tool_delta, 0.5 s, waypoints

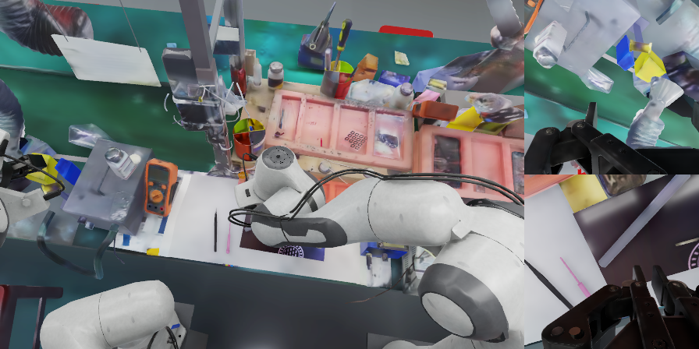R 6 1043 344, -8 99 -9, 86 2 -52, 14. L -519 712 336, -20 89 41, -90 0 -44, 87. Camera 1136, 0 90 43, 100 0 0

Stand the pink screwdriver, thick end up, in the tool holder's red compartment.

R384473557505561454501
